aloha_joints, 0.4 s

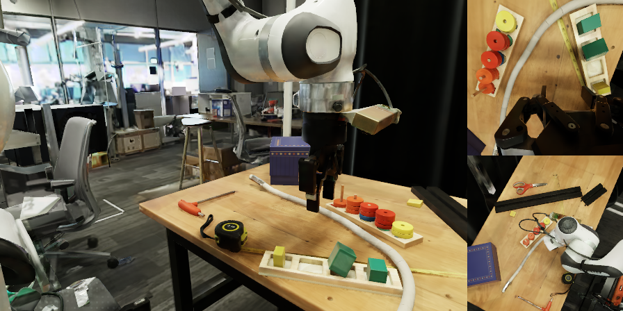R joints 21 9 -19 -134 7 143 -106, 519 15 92, 1 1 -100, -98 -21 -1, 62. Camera 67 -297 316, 61 76 -24, 77 -63 -4
[0.363, 0.163, -0.336, -2.332, 0.114, 2.497, -1.852, 0.73]

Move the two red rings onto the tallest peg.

[0.342, 0.358, -0.341, -2.063, 0.186, 2.397, -1.705, 0.74]
